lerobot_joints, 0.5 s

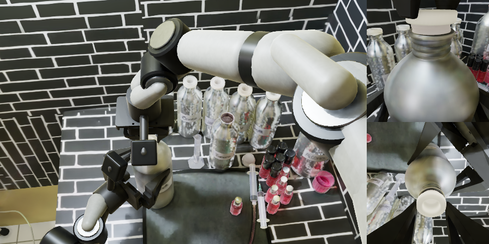R joints -97 -3 -102 -58 1 -40 -51, 423 94 261, -1 1 -100, -3 100 1, 33. L joints 12 58 -28 -119 29 -20 -10, 419 95 173, 72 -69 -6, -69 -73 1, 86. Camera 21 33 904, 56 -1 -83, -2 -100 0
{"right_j1.pos": -96.5, "right_j2.pos": -2.9, "right_j3.pos": -102.3, "right_j4.pos": -57.9, "right_j5.pos": 0.6, "right_j6.pos": -40.0, "right_j7.pos": -51.3, "right_grip.pos": 37, "left_j1.pos": 11.6, "left_j2.pos": 58.5, "left_j3.pos": -28.1, "left_j4.pos": -118.8, "left_j5.pos": 29.5, "left_j6.pos": -20.3, "left_j7.pos": -9.9, "left_grip.pos": 95}

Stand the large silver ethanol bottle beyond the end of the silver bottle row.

{"right_j1.pos": -101.1, "right_j2.pos": -0.1, "right_j3.pos": -105.7, "right_j4.pos": -69.0, "right_j5.pos": 23.7, "right_j6.pos": -8.0, "right_j7.pos": -55.5, "right_grip.pos": 22, "left_j1.pos": 11.6, "left_j2.pos": 58.5, "left_j3.pos": -28.1, "left_j4.pos": -118.7, "left_j5.pos": 29.5, "left_j6.pos": -20.3, "left_j7.pos": -9.9, "left_grip.pos": 82}
